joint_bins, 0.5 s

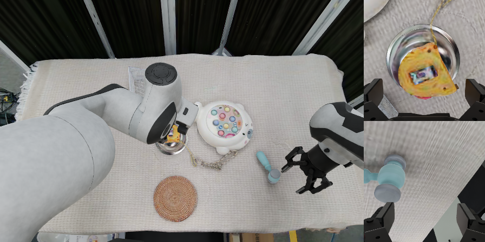R joints 2 9 -22 -137 14 113 -9, 348 -336 119, -42 35 -84, -86 -45 24, 65. L joints -12 11 -8 -133 2 143 43, 488 77 125, -1 0 -100, -95 32 1, 85. Camera 224 6 850, 38 4 -93, 9 -100 -1

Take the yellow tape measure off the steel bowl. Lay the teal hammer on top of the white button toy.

129 149 135 143 144 134 130 195 121 133 136 126 126 136 61 255
